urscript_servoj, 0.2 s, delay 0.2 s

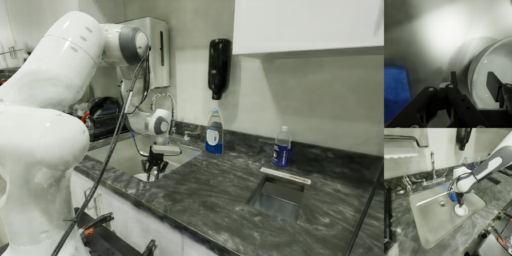R joints 15 40 4 -112 3 133 -50, 488 189 -104, -31 -3 -95, -87 41 27, 43. Camera -100 -441 395, 80 54 -27, 56 -83 0
servoj([0.2678, 0.6900, 0.0732, -1.9490, 0.0517, 2.3261, -0.8750])
rq_move(128)

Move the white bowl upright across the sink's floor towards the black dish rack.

servoj([0.2684, 0.6816, 0.0746, -1.9720, 0.0533, 2.3610, -0.8744])
rq_move(140)
